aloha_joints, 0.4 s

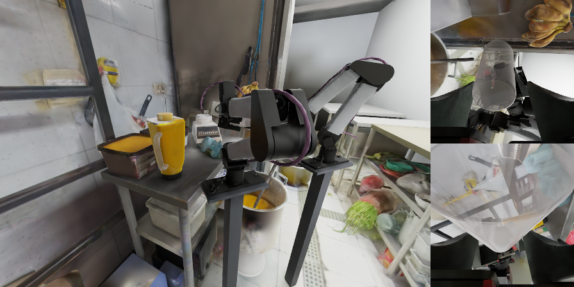R joints 44 70 18 41 -4 109, 233 56 765, 66 73 -19, -38 9 -92, 71. L joints -7 28 20 -9 28 -73, 218 94 787, 78 -57 -26, 13 -27 95, 86. Camera -411 456 929, 88 -32 -36, -34 -94 0
[-0.129, 0.484, 0.342, -0.161, 0.483, -1.281, 0.99, 0.762, 1.227, 0.307, 0.722, -0.075, 1.910, 0.81]

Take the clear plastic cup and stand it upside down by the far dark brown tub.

[-0.131, 0.499, 0.324, -0.161, 0.472, -1.301, 1.00, 0.762, 1.228, 0.307, 0.722, -0.075, 1.910, 0.34]
